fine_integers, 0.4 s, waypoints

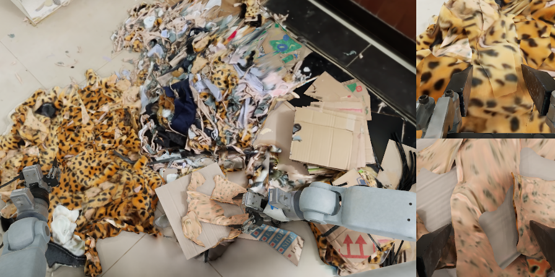R 299 -29 96, 19 66 -73, 93 -36 -8, 85. L 570 505 122, 87 1 -50, 2 -100 1, 51. Camera 119 82 1181, 37 -8 -93, -20 -98 0
29898,-2900,9615,-21176,-14103,-7787,8501,57033,50452,12216,-27187,-274,-15726,5078

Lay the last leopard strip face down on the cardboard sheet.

29903,-2901,9615,-21169,-14103,-7782,8646,57051,50453,12232,-27173,-272,-15727,1392
